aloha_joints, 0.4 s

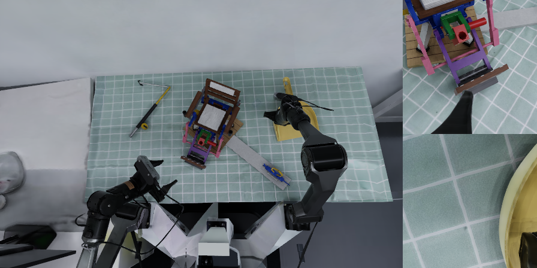R joints 6 109 -63 -6 35 25, 381 -274 31, 20 -4 -98, -23 -97 -1, 0. L joints -11 30 -33 -37 61 49, 125 158 243, 46 -61 -64, -80 -60 -1, 76. Camera 0 -11 1062, 30 6 -95, 1 -100 -6
[-0.194, 0.519, -0.572, -0.638, 1.060, 0.853, 0.76, 0.103, 1.908, -1.099, -0.104, 0.615, 0.433, 0.00]

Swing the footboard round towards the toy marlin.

[-0.194, 0.519, -0.572, -0.638, 1.060, 0.853, 0.77, 0.095, 1.925, -1.108, -0.116, 0.604, 0.444, 0.00]
